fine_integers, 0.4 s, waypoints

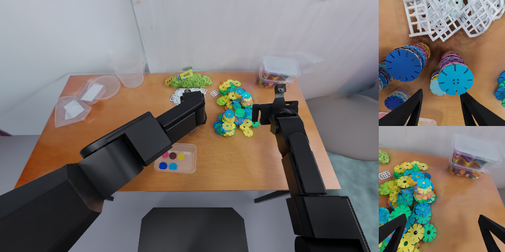R 605 -277 130, 85 -10 -52, -2 -99 17, 99. L 572 14 45, 7 0 -100, 16 -99 1, 51. Base. Camera 219 25 641, 50 0 -87, 0 -100 0
60470,-27749,13008,26091,1043,14443,9942,57168,1447,4473,31269,2553,1067,5129,0,0,0

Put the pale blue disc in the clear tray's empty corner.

60466,-27754,13028,26102,1035,14442,9942,57403,2135,3714,31417,2612,1166,5246,-26,0,3
